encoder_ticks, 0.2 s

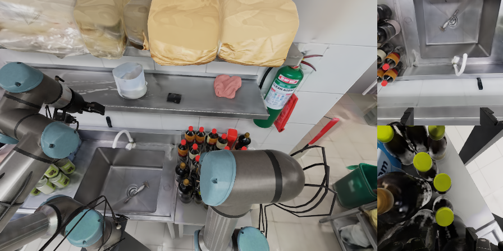R joints 97 -77 148 -161 -90 -55, 306 -135 669, 0 0 -100, -88 47 0, 53. L joints 72 -127 111 -103 -83 -16, 372 361 1154, 49 -2 -87, 0 100 -2, 87. Camera -95 -60 1669, 65 3 -76, 9 -100 3
3151,1171,3730,217,1023,1424,53,2872,604,3312,878,1108,1863,87

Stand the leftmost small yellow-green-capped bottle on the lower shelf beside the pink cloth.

3154,1328,3740,50,1021,1426,53,2872,604,3312,878,1108,1863,87
